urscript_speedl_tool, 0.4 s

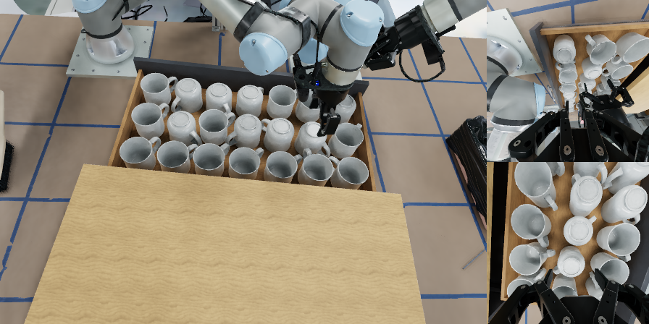R 239 658 504, 0 100 0, -11 0 99, 87. L 315 541 601, -63 77 2, -10 -6 -99, 26. Camera 795, 6 87 49, 100 -7 0

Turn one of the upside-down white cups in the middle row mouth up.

speedl(in_tool([-0.009, -0.004, 0.043, 0.00, 0.00, 0.00]), a=5) # right
rq_move(0) # right
speedl(in_tool([-0.001, 0.007, 0.003, 0.00, -0.13, -0.01]), a=5) # left
rq_move(180) # left
